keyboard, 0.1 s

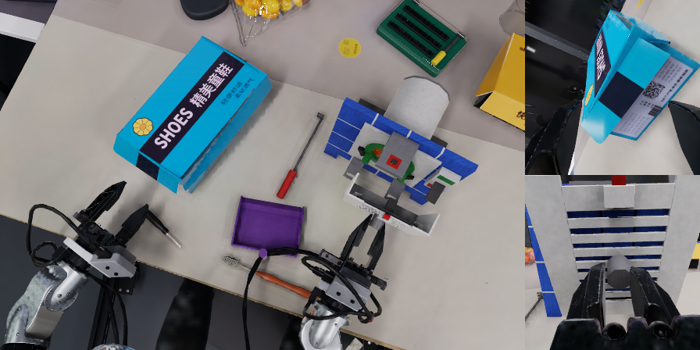R 165 666 113, 47 -20 86, 87 -2 -49, 18. L -209 719 167, 58 11 81, 32 88 -35, 64. Camera 807, 0 96 28, 100 0 0

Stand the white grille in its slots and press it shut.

R> a1 f1 w7 i1 x18
